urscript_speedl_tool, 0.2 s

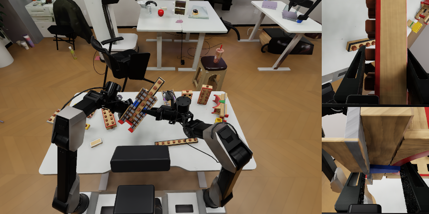R -65 534 411, -97 3 24, 21 61 76, 38. L -124 638 466, 70 69 18, 59 -70 41, 43. Camera 804, 1 78 63, 100 -1 0

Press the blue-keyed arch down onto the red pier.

speedl(in_tool([-0.004, 0.046, -0.006, -0.16, 0.00, 0.03]), a=5) # right
rq_move(255) # right
speedl(in_tool([-0.036, 0.007, -0.014, -0.04, -0.09, -0.03]), a=5) # left
rq_move(255) # left
